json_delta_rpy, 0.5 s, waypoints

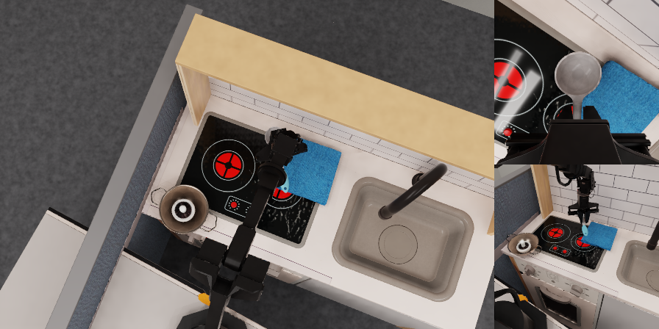R 382 52 59, 2 0 -100, 65 -76 1, 10. Camera 116 -15 1270, 18 9 -98, 47 -88 0

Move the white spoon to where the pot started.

{"arm": {"position": {"x": 1.1, "y": 58.4, "z": -13.6}, "rotation": {"roll": 0.1, "pitch": 0.7, "yaw": 22.4}, "grip": 0.00}}
